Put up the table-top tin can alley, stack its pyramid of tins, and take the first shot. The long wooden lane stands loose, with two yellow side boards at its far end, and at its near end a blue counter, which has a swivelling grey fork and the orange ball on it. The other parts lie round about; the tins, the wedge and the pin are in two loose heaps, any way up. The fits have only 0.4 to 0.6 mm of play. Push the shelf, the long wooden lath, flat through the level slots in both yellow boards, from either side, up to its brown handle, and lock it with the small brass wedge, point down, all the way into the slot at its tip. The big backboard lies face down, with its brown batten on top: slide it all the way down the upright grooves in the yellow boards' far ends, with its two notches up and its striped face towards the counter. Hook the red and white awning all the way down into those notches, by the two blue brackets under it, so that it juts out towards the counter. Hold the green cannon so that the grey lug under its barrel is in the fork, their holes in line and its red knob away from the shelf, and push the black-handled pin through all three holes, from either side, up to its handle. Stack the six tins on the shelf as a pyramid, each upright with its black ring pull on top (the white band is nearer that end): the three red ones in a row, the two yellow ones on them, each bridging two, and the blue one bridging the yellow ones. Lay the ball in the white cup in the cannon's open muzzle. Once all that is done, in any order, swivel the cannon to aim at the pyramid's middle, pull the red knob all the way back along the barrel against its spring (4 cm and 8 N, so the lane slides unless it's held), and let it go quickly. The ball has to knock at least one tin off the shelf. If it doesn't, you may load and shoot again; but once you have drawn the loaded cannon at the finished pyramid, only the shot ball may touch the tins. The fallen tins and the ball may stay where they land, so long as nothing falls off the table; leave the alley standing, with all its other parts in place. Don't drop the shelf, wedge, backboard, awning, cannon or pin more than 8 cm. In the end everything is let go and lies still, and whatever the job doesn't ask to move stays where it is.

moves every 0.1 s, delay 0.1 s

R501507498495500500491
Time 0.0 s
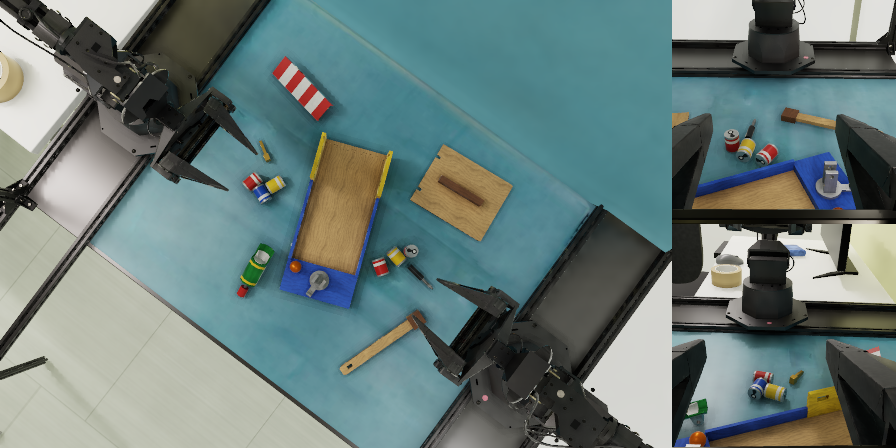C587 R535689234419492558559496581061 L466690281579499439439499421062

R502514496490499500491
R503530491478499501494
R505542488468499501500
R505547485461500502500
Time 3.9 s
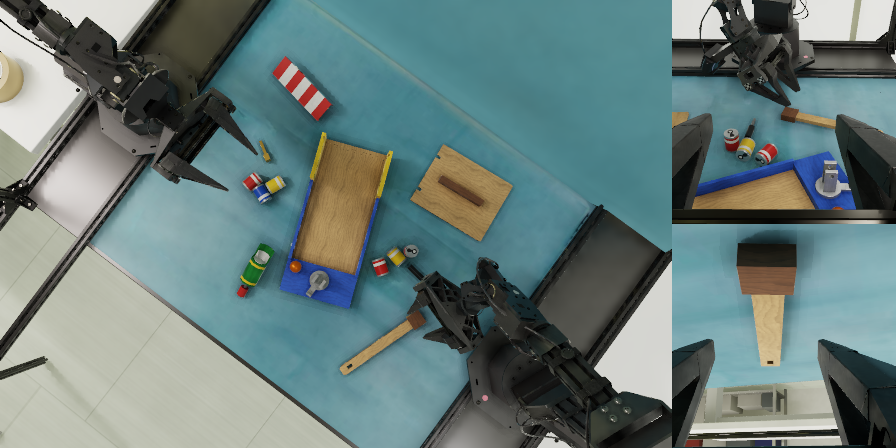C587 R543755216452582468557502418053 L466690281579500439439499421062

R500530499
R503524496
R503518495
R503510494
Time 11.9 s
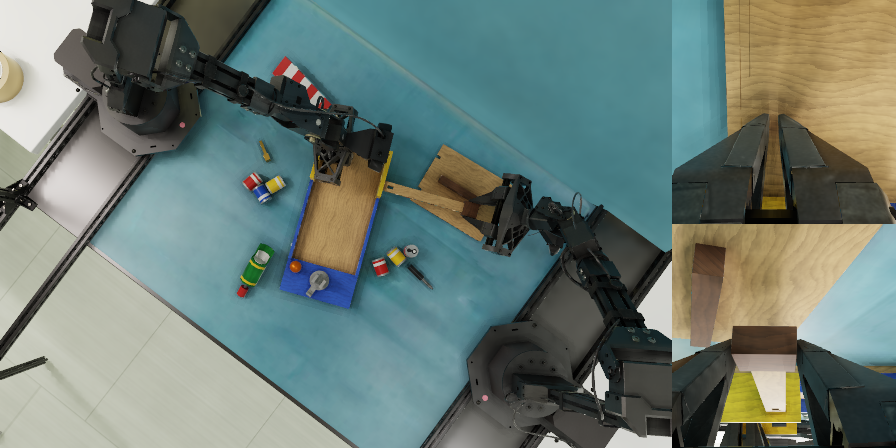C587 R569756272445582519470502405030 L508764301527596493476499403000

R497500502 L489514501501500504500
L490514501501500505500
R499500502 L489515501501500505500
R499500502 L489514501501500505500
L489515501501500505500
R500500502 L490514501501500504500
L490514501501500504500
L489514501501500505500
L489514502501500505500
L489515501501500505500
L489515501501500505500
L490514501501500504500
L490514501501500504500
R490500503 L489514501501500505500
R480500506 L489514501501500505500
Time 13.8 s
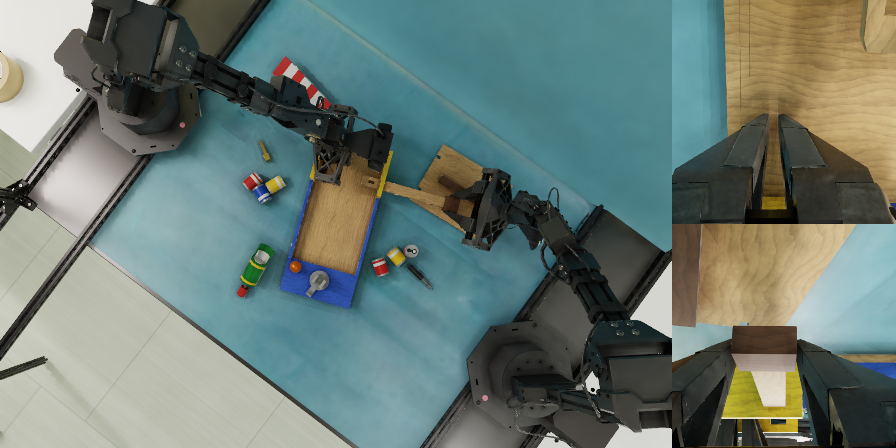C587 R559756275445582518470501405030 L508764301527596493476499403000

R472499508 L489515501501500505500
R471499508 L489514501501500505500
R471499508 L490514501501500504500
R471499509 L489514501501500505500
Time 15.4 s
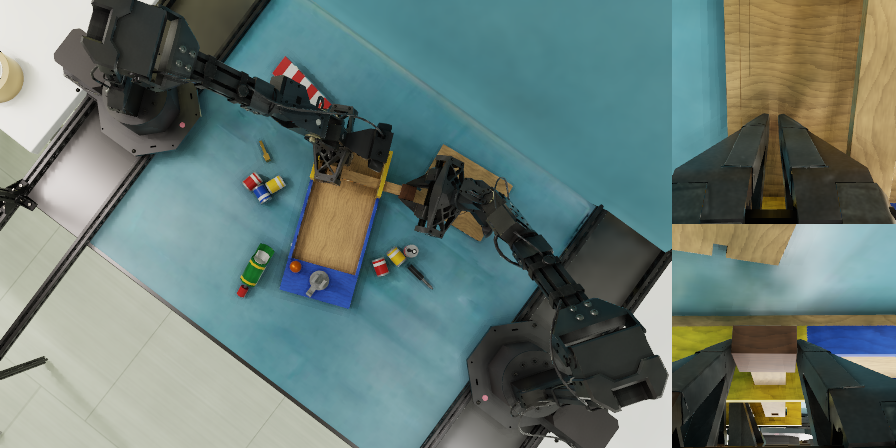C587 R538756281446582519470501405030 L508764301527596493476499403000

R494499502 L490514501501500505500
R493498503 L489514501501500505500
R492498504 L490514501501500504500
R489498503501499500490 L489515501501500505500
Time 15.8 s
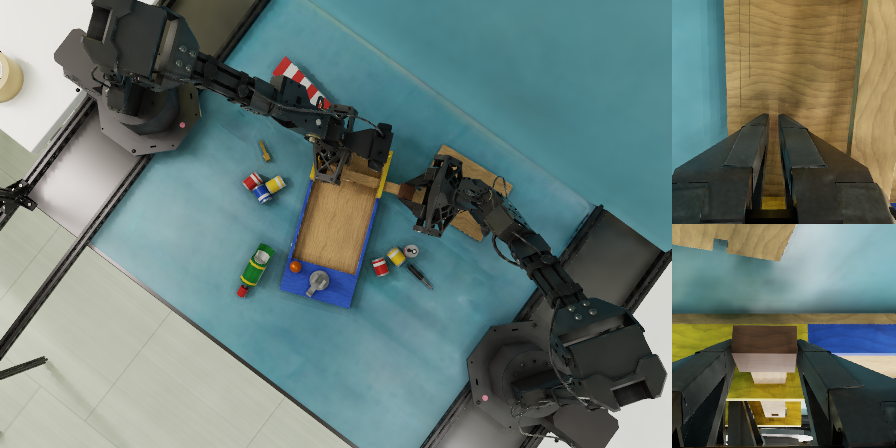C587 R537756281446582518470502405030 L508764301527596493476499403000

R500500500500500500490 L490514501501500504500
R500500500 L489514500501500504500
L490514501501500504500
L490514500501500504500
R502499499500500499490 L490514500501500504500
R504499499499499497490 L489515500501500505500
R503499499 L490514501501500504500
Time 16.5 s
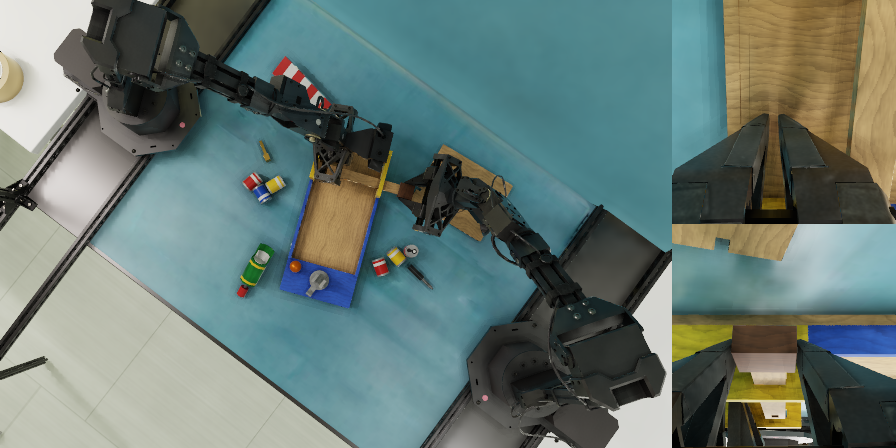C587 R537756282447583518470502405029 L508764301527596493476499403000

R503499500 L490515501501500504500
R503499500 L490514501501500504500
R503499500 L490514501501500504500
R503499499 L490514501501500504500
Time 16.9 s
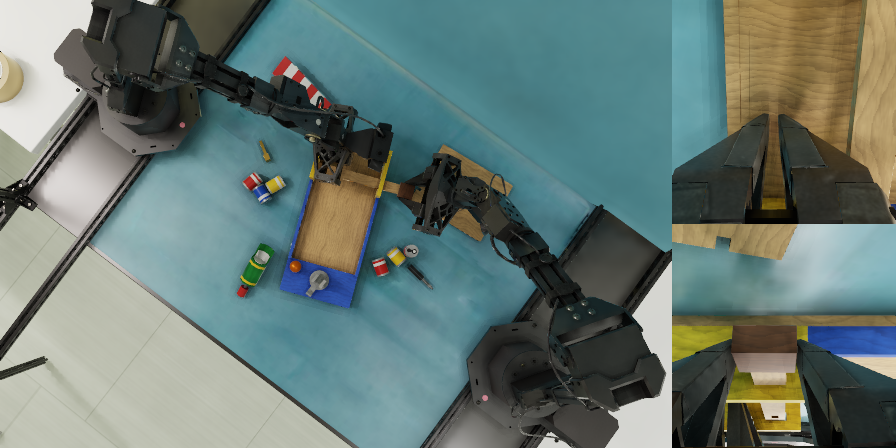C587 R537756282448584518471502404029 L508764301527596493476499403000

R502499500 L490514501501500505500
L490514501501500504500
L489515501501500505500
R502500500 L490514501501500505500
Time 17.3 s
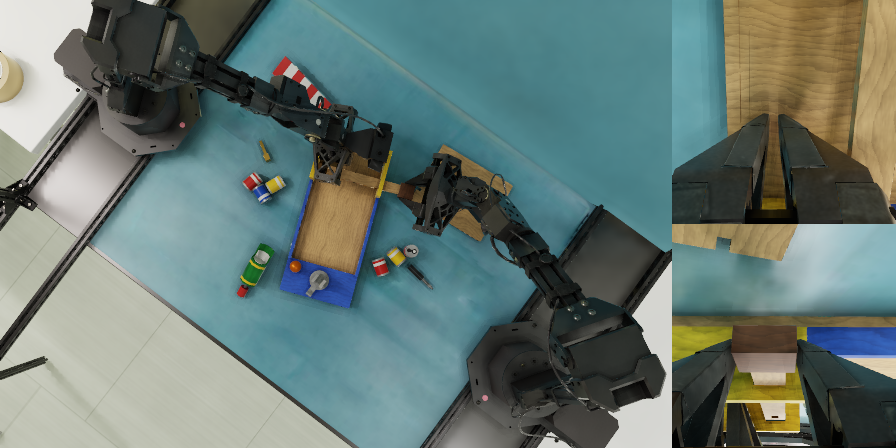C587 R537756282448584517471502404030 L508764301527596493476499403000

R501500499499500499490 L490514501501500504500
L489514500501500504500
L489515501501500505500
R500500501 L490514501501500505500
R499500501 L490514500501500504500
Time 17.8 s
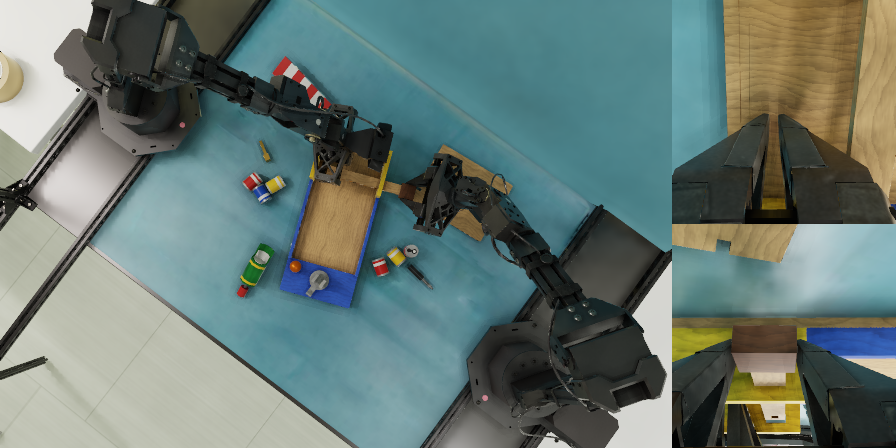C587 R538756281449584517471501404030 L508764301527596493476499403000

R497501501 L490514501501500504500
R494500502 L490514501501500505500
R493500502 L489514500501500505500
R491501502 L490514500501500504500
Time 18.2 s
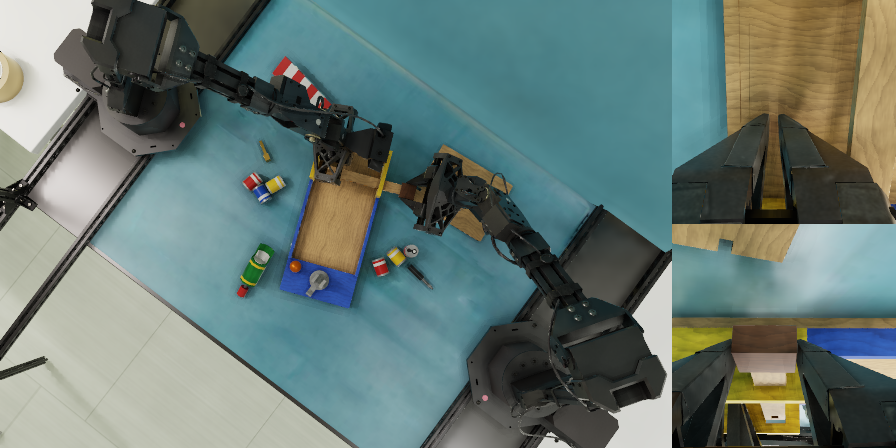C587 R538756282450585517471502404030 L508764301527596493476499403000

R489501503 L489515501501500505500
R488501503 L490514501501500505500
R489501502 L490514501501500504500
R489501502 L490514501501500504500
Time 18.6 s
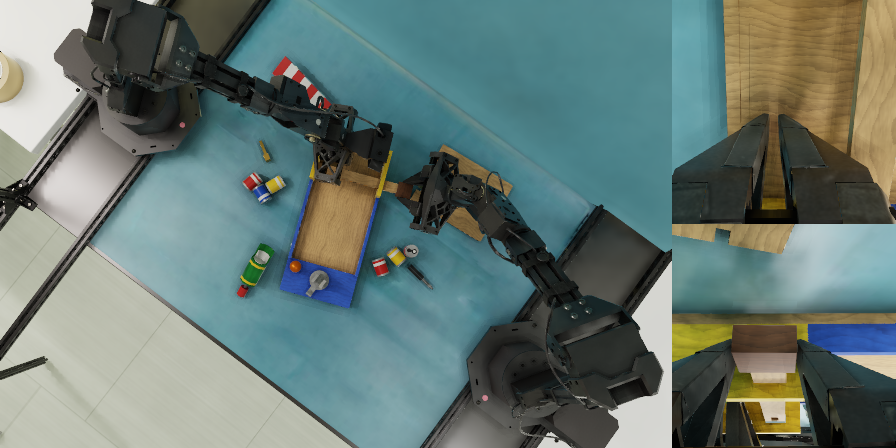C587 R536756282450585516471501404030 L508764301527596493476499403000

R487500502 L490514501501500505500
R488500502 L489514500501500505500
R488500503 L489515501501500505500
R487500503 L490514501501500504500
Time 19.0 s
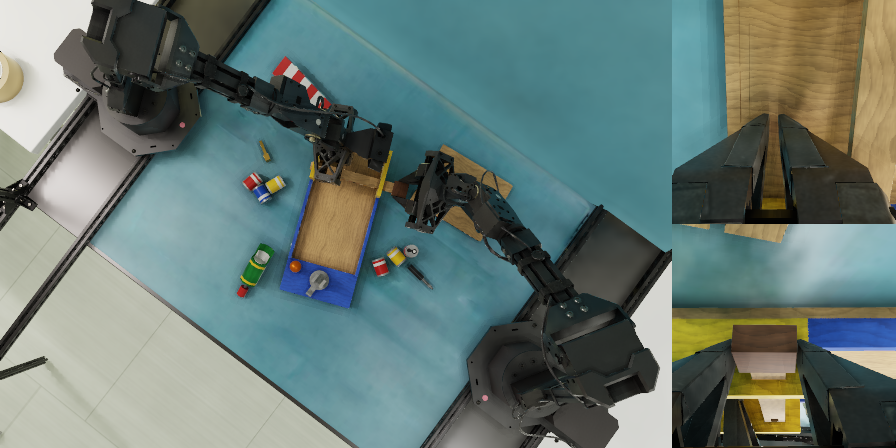C587 R534756283450585516471501404030 L508764301527596493476499403000

R488501503 L490514500501500504500
R488500503 L490514501501500505500
R488500503 L490514501501500505500
R489500503 L489515501501500505500
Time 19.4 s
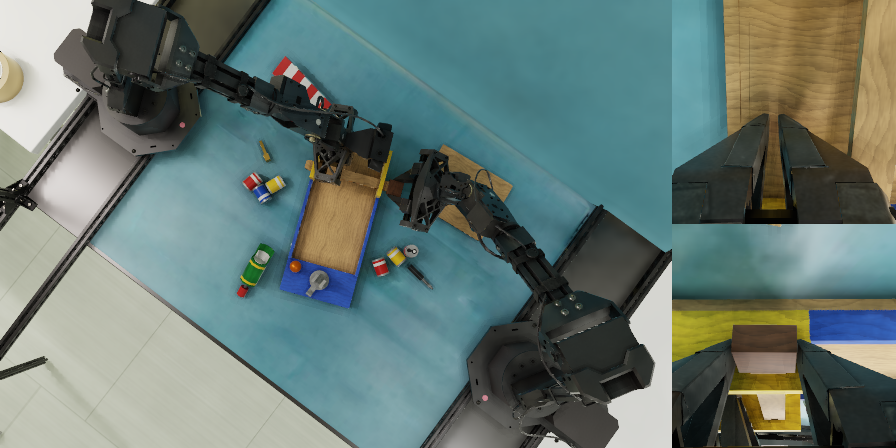C587 R531756283450585516471501404030 L508764301527596493476499403000

R491500502 L490514501501500504500
R493500501 L490514500501500504500
R494500501 L490514501501500504500
R495501501 L490514501501500504500
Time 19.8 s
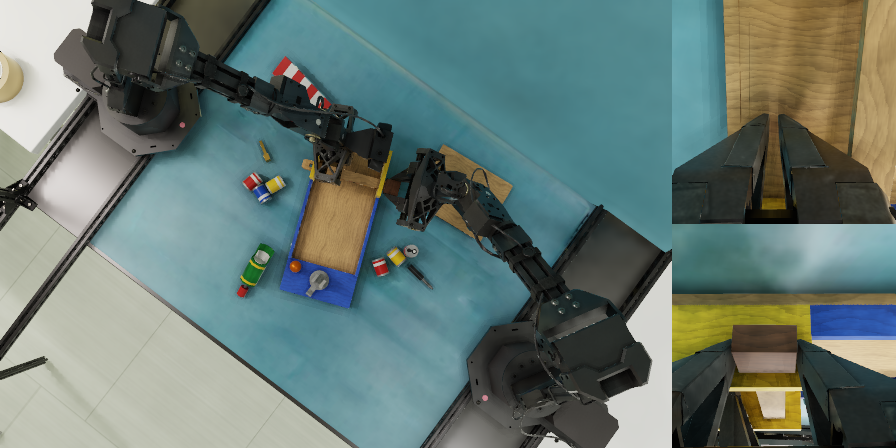C587 R530756284450585516471501404030 L508764301527596493476499403000

R495500501 L490514501501500505500
R497501500 L490514501501500504500
R498500500 L489515501501500505500
R498500500 L489514500501500505500
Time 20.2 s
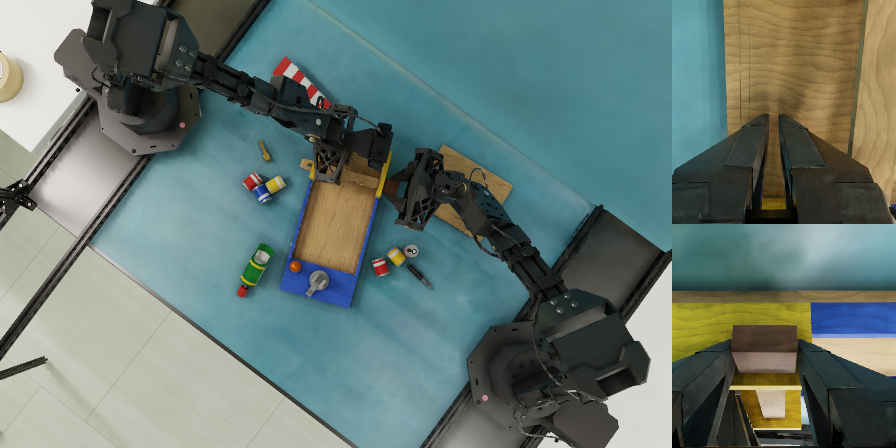C587 R529756284450585516471501404030 L508764301527596493476499403000

R498500500 L490514500501500504500
L490514501501500504500
L490514500501500504500
L490514501501500505500
R499500500501500500514 L493509501501500503500
R498500501501500500514 L497503500500500501500
R500496499500500500512 L498489499
R505493498 L500476499500500500500
R513478498501499499500 L498458500501503499500
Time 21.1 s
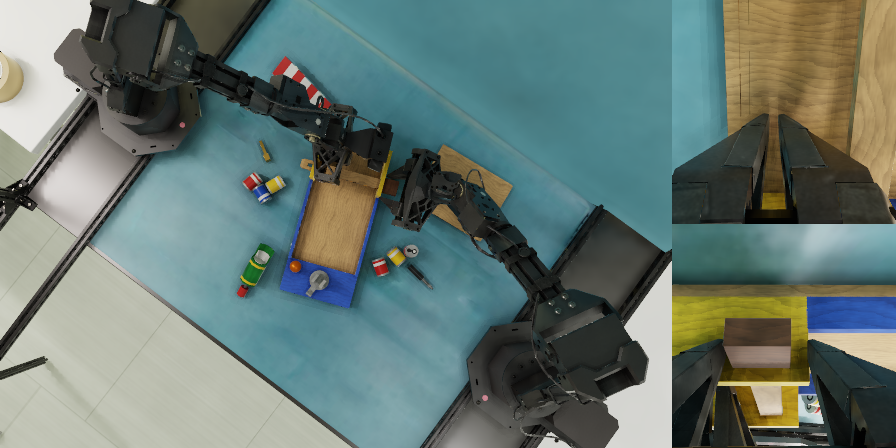C587 R528756283449585516471501404042 L507762301526596493476499403000

R517463498503497499500 L494448499503507498500
R517455495511485497500 L470456499509519503524
R518457492518474493500 L449467498514529507524
R519465486521467490500 L432488496517535513516
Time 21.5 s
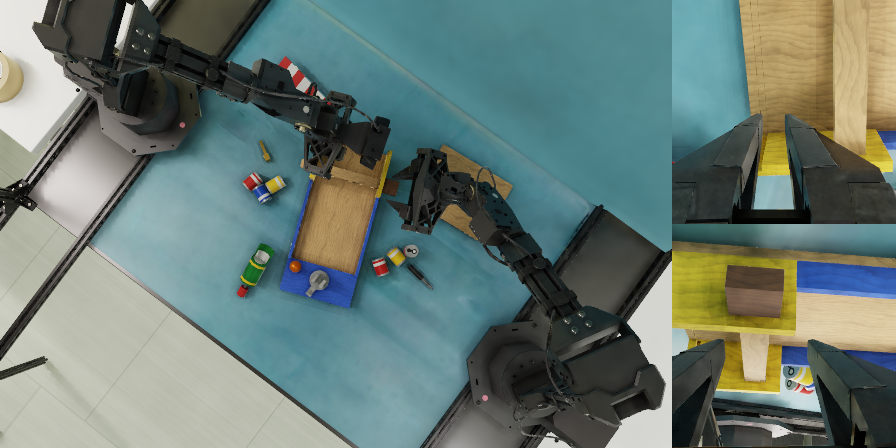C587 R530745281449585516484508402042 L502745302526596495463505407014

R520473480520465488500 L425502498518535518500
R524482475518464486500 L428515501518534521500
R524487471517463485500 L433519502519533523500
R526491469515462485500 L447523502518529522500
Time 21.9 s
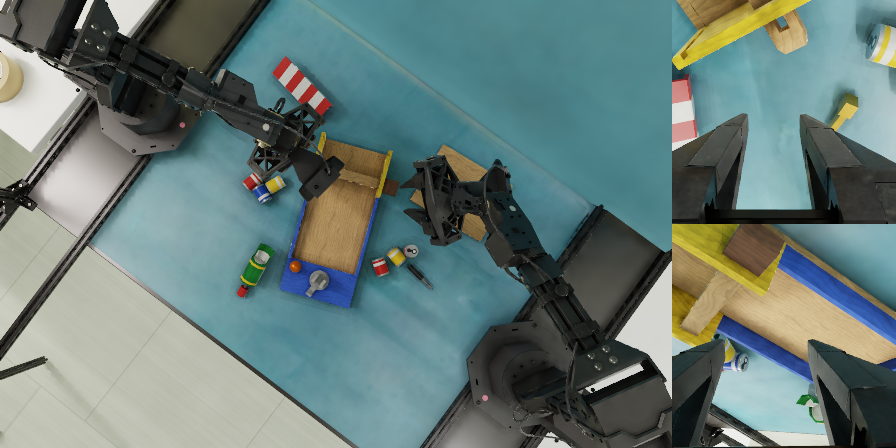C587 R536736275454587515530532410042 L480744302508599508426511434023

R525494465514461484500 L458525502517525521500
R526495464513461485500 L471524504513517517500
R526496464512460485500 L480520504510511514500
R527499463511460484500 L487514504507506509500
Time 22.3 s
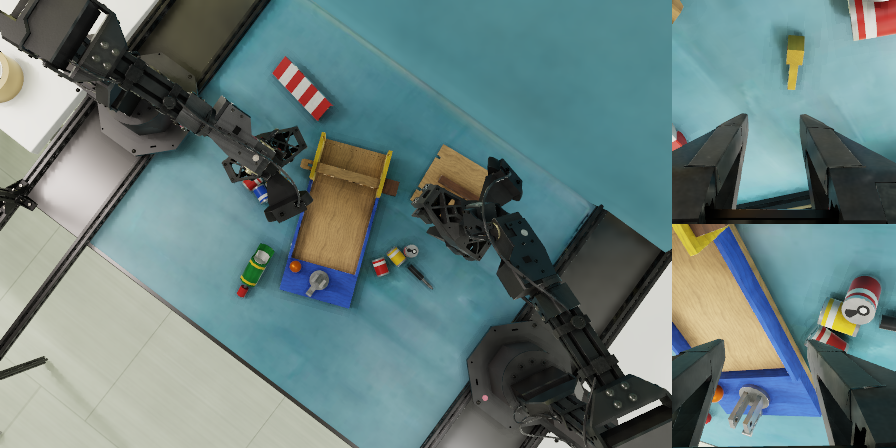C587 R543732264462592511573537443042 L468750301493597523409504458023

R528500463510461484500 L491510503505503506500
R528500461510460484500 L494507501503502503500
R529500461509460484500 L495506501502501503500
R529500460509460485500 L495506501502501503500
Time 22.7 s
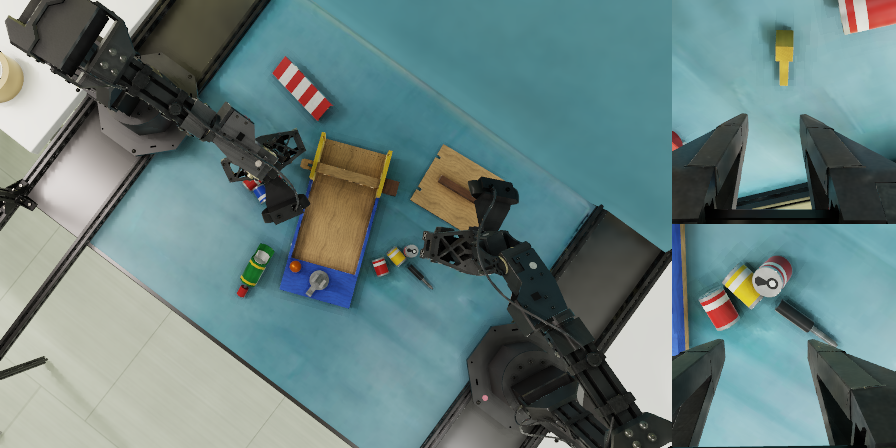C587 R551731251474596509596527492042 L467751302490596527408502460023

R530499460509460485500 L495506502502501503500
R529499462510464487500 L496504500
R527498466510468489500 L496503501
R521500475507477492500 L498502501
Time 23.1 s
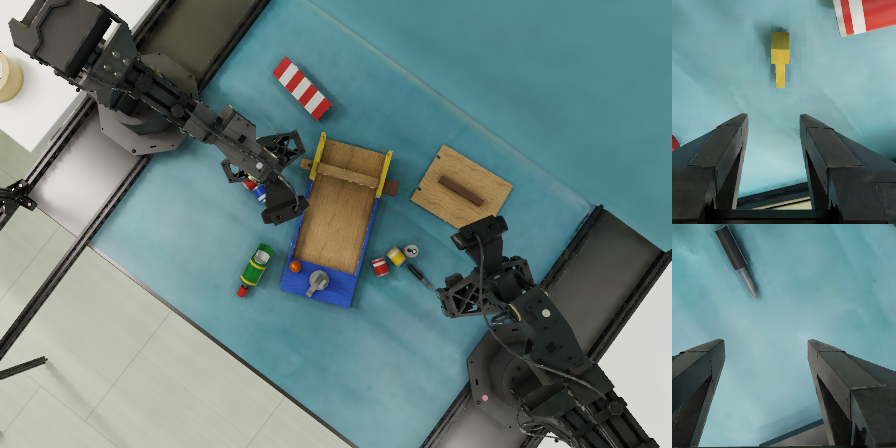C587 R559728238483598513590511541042 L466752302489595528408500461023

R515502482504485494500 L498501501
R510504491501493495500 L498501501
R507505496500497496500
R506507498499499497500
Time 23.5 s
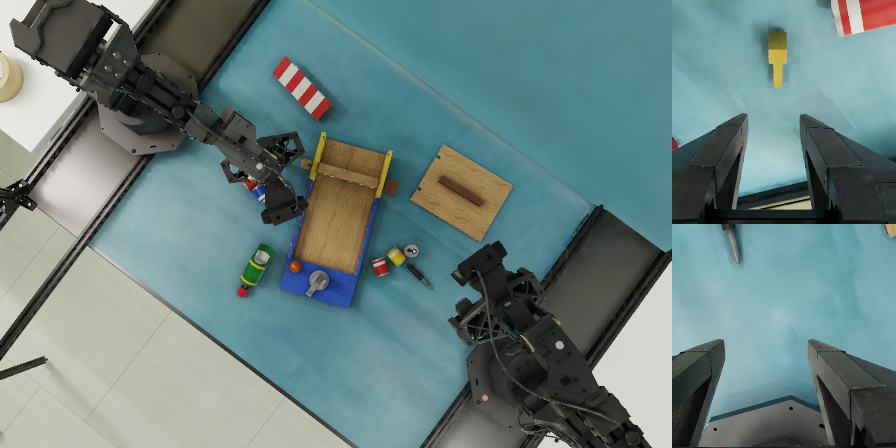C587 R563726233484597517582503557042 L466752302488595528408500461023

R505507498498500497500
R504507499
R504506499
R504506499
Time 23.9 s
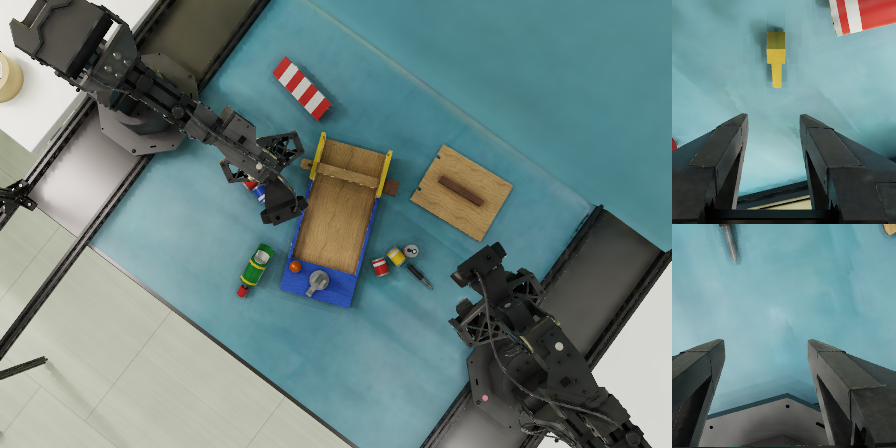C587 R563727233485597517582502558042 L465752302488595528408500461023

R503504500
R502503500
hold
hold
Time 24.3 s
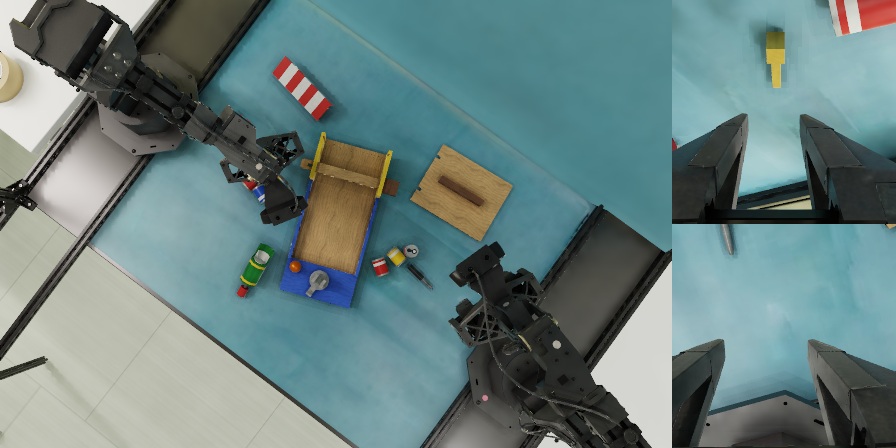C587 R564728232487598516582502558042 L465752302488595528408500461023

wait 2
L500504499
L501507499
L501516499
L501523498500499500500
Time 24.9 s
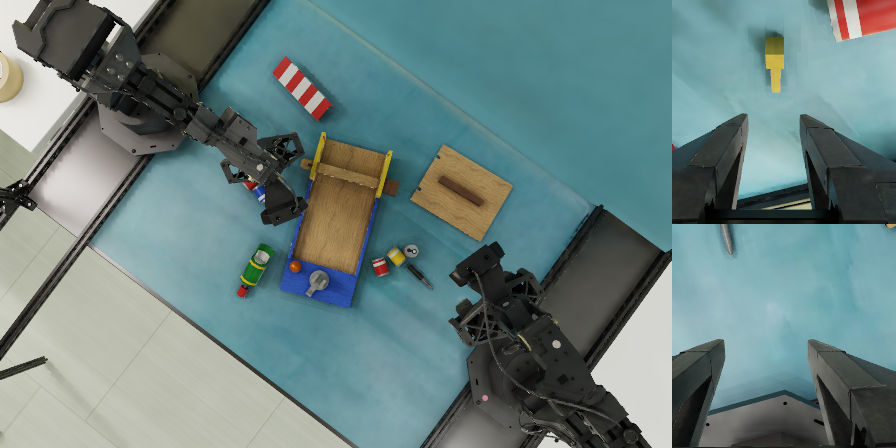C587 R564728232487598516582502558042 L465754302488595528408500462023

L502527498
L501528499
L501521500
L500514501
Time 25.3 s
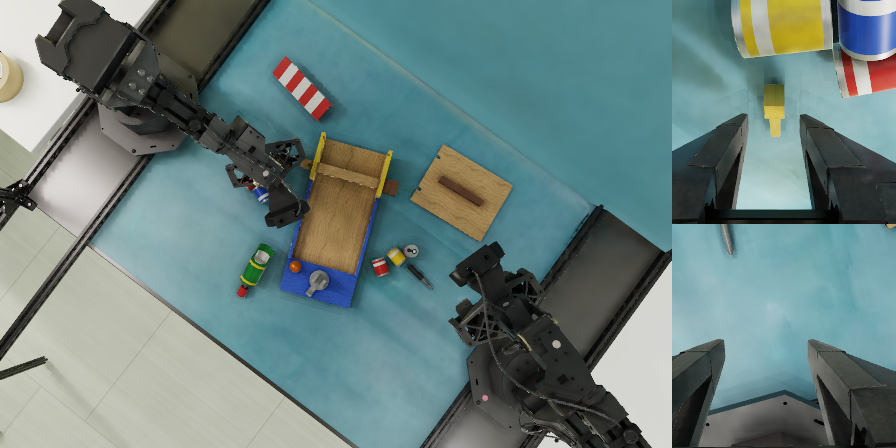C587 R564728232487598516582502558042 L466763301487595528408499461023

L500507501
L500503500
hold
hold
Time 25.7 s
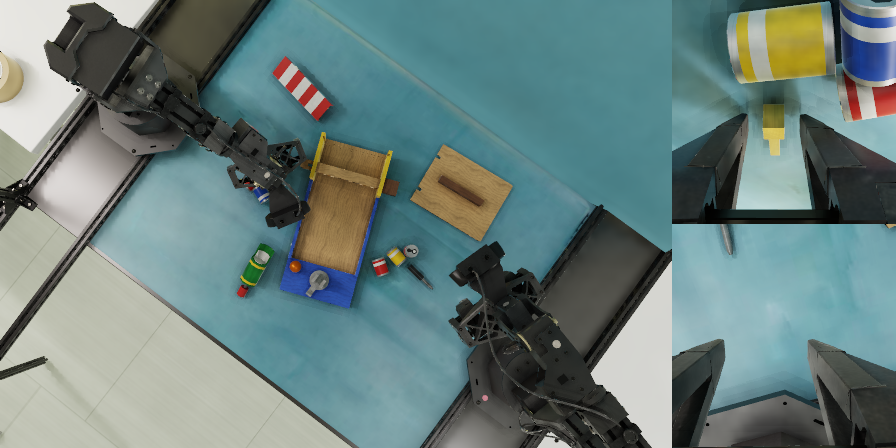C587 R564728232487598516582502558042 L466766301487595528408499461023

hold
hold
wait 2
L500500501500500500477
L500500500500500500477
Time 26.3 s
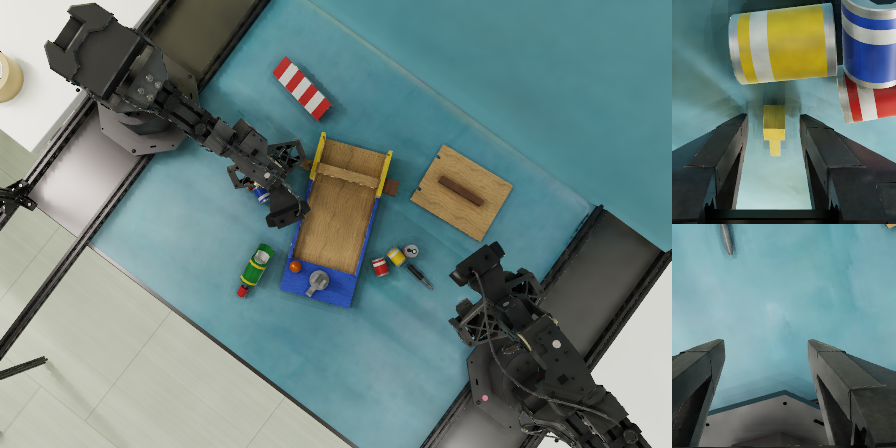C587 R564728232487598516582502558042 L466766301488595528408500461017

L500500500500500500490
L500500500500500500490
L500500500500500500490
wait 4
R497503503499495499506 L500496500
R493506505497490497506 L500492500
R485510512496479496500 L502482499496497495490
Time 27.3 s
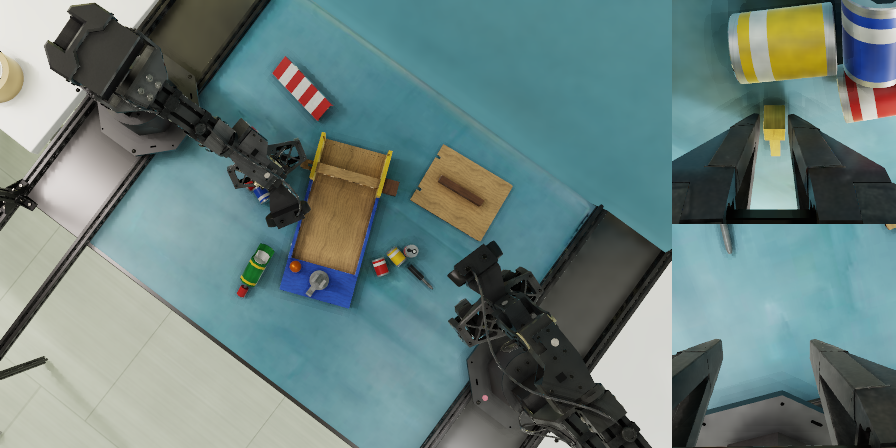C587 R564729233488598514580501561046 L466766302487595529408499461010

R477512518495469495500 L504473498492495491490
R472512521496463496500 L507472497484489482490
R472512522497460498500 L510474498478484474490
R472511521498458500500 L513476498475480470490
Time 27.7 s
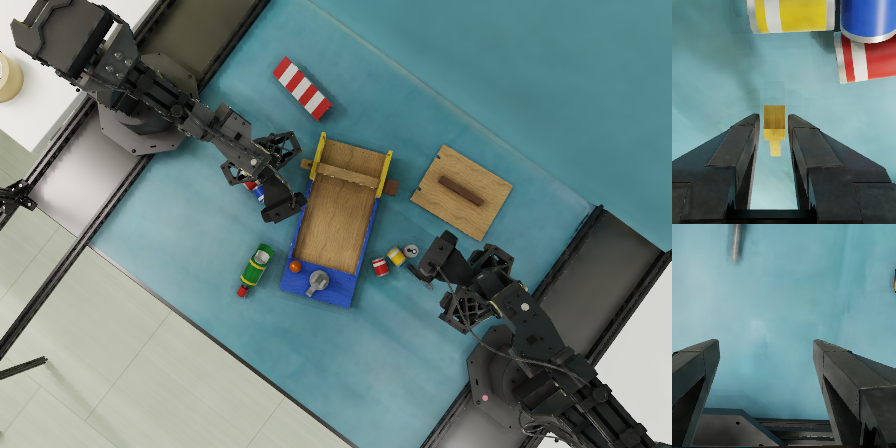C587 R558735238492600503550501586048 L466758301499599517412507454010

R472510521499458502500 L516476497473479470490
R472510520500458503500 L518477497473479471490
R473511519501459504500 L520478497473478471490
R474512518502459504500 L521478497471478471490
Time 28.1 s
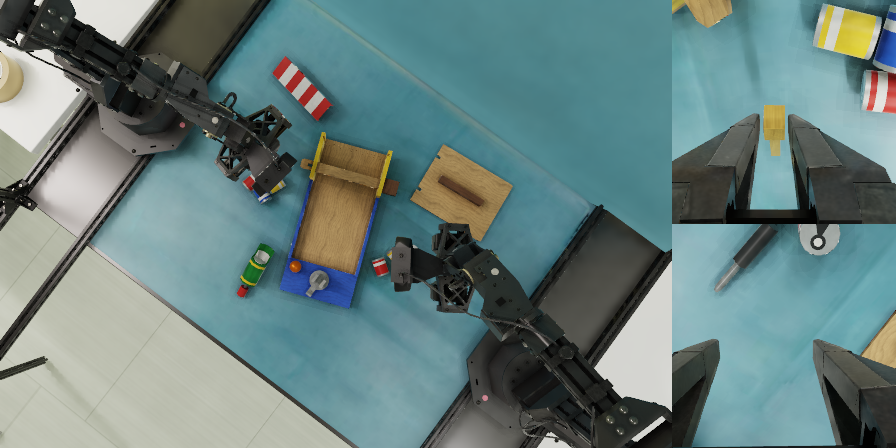C587 R549741245492600496498504600048 L471750300533594490431517429010

R475512517502458505500 L522477497470478471490
R479513514501462505500 L525476499470477473490
R482513511501467505500 L526477499471478475490
R488509507501477504500 L527479499471479476490
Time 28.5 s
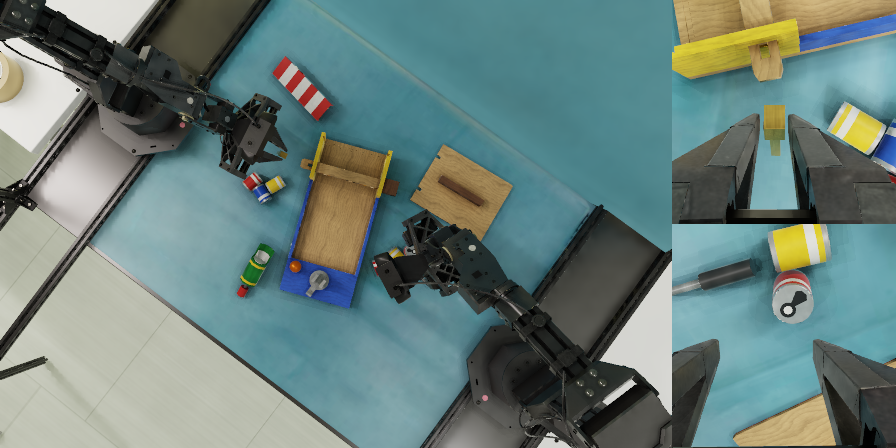C587 R543748250491599491449503586048 L478743298566570473458505410010

R491506505500485503500 L527483499471481477490
R494500503500492502500 L522492501475484482490
R495496502501497502500 L517499500479487486490
R496494502 L510504499487491491490
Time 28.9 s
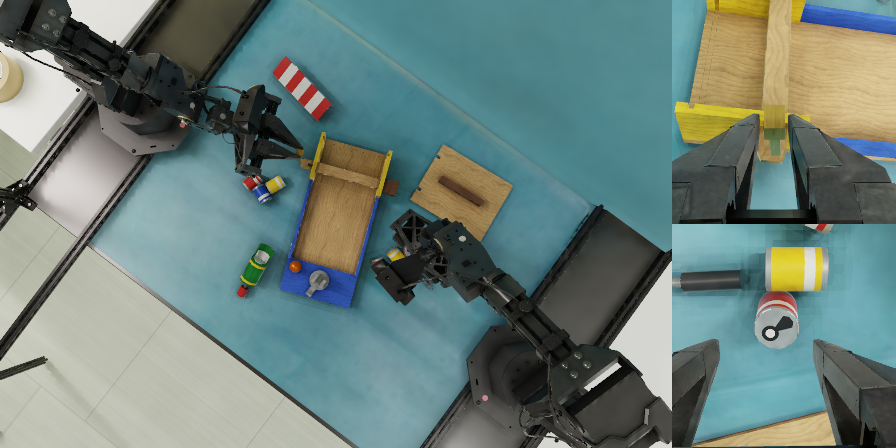C587 R541752251491599488435503576048 L486739298586542472478481404010

R496493501 L505506499493495494490
R497494501 L502504500497497497490
R496493501
R497494501
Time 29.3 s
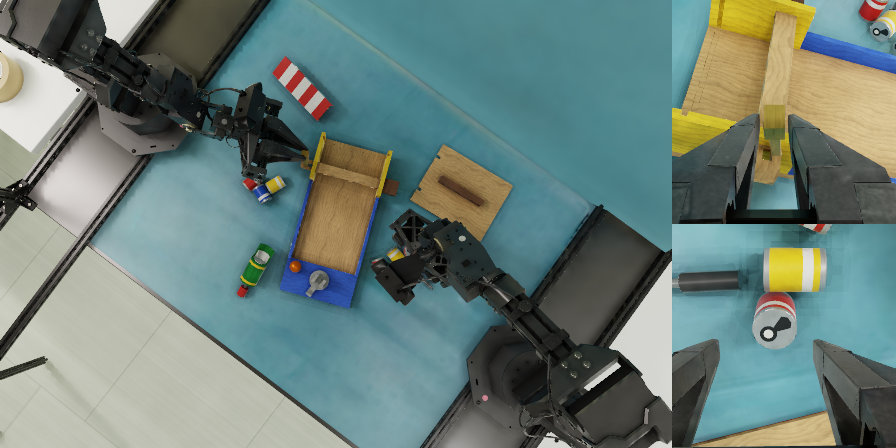C587 R541751251491599489435503576048 L488740298590534474483473405010

R497495501
R498496501
R500498501
R500499500
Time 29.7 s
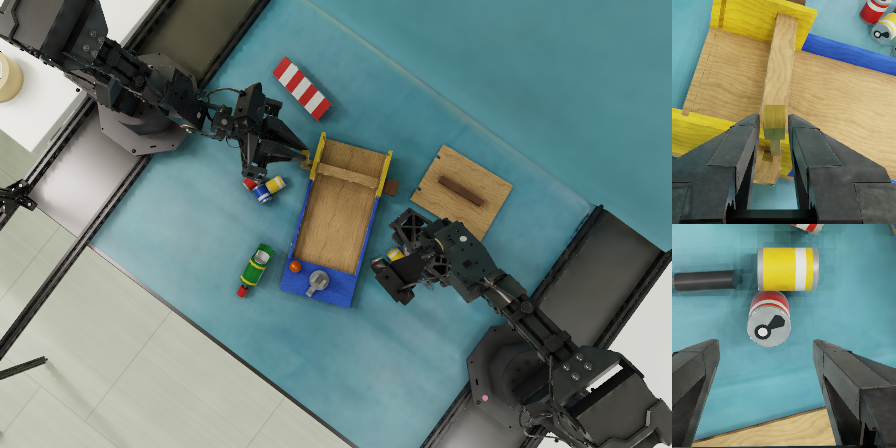C587 R540750251490599490435501576048 L488741298591534475483473405010

hold
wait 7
L500503500
L500506500500501499490
L500505500
